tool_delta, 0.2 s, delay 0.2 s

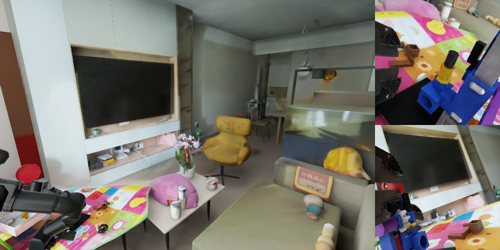R -798 847 1019, -3 -8 100, -34 94 6, 10. L -841 932 1171, 86 51 8, -43 78 -46, 17. Camera 1021, 0 24 97, 100 0 0

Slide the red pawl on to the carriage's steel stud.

R501500505499498499490 L500500500500500500501
